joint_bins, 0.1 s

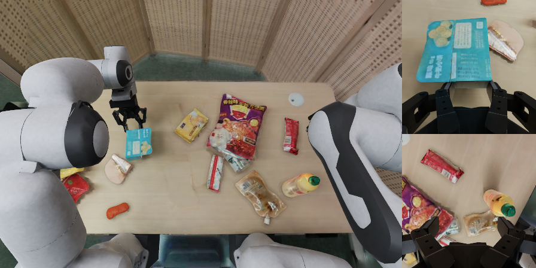R joints -7 -36 -14 -151 -9 115 10, 330 -383 309, 0 0 -100, -93 -36 0, 85. L joints -2 36 3 -102 -4 99 131, 477 250 68, -63 -5 -77, -12 99 3, 48. Camera 119 -36 924, 36 0 -93, 0 -100 0

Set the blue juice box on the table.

128 128 128 128 128 128 128 255 122 120 123 112 137 136 131 90
